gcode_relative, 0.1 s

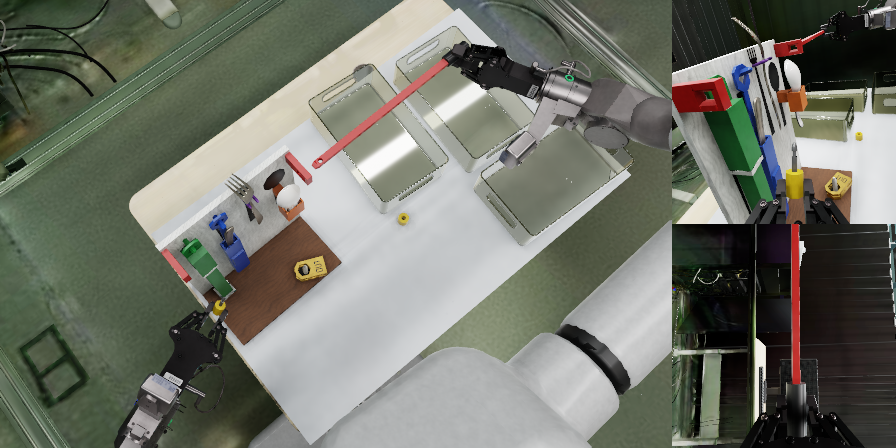R 422 -481 301, 90 43 -1, 2 -1 100, 18. L 364 62 203, 36 -93 -6, -92 -34 -17, 15. Camera 109 34 1206, 23 -20 -95, -64 -77 0

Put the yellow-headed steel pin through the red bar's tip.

T1 G91 G1 X0.0 Y0.0 Z0.0 A0.0 B0.0 C0.0 S0.0
T2 G91 G1 X5.7 Y8.4 Z3.2 A-3.2 B-0.2 C1.9 S0.0
